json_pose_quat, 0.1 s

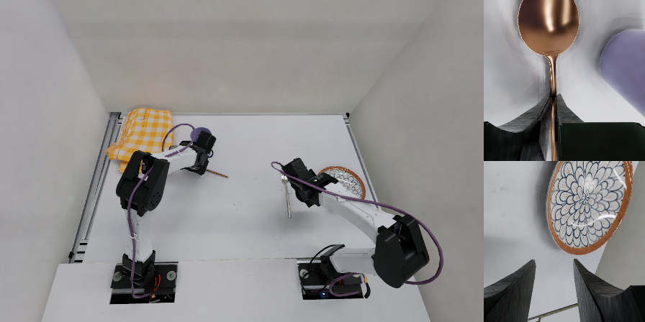R 245 -285 114, 54 -37 -76, 33 -73 60, 36. L 423 155 20, 46 27 -84, 87 -32 37, 7. Camera -192 15 950, 57 -3 -82, -2 -100 2
{"right": {"position": [0.245, -0.285, 0.114], "rotation": [0.268, 0.903, 0.248, 0.225], "gripper": 0.036}, "left": {"position": [0.423, 0.155, 0.020], "rotation": [0.034, 0.764, 0.582, 0.277], "gripper": 0.007}}

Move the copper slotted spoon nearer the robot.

{"right": {"position": [0.245, -0.283, 0.112], "rotation": [0.264, 0.904, 0.248, 0.228]}, "left": {"position": [0.423, 0.156, 0.037], "rotation": [0.027, 0.766, 0.581, 0.274], "gripper": 0.000}}
